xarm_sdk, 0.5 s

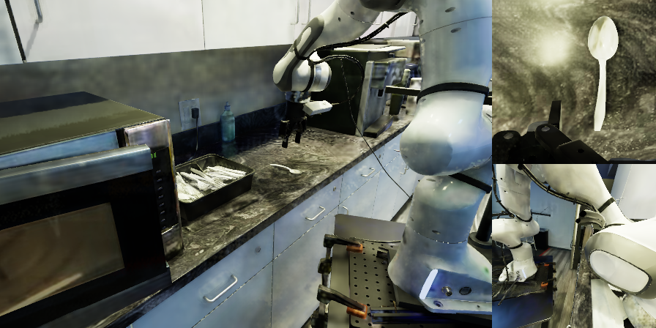R 376 -469 110, 8 3 -100, 45 89 6, 80. Camera 233 617 509, 26 -88 -40, -96 -28 -1
arm.set_servo_cartesian([375.7, -468.6, 109.9, 176.6, 3.5, 153.1])
arm.set_gripper_position(774)

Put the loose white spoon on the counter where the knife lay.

arm.set_servo_cartesian([375.5, -468.1, 107.1, 176.9, 3.5, 153.3])
arm.set_gripper_position(780)
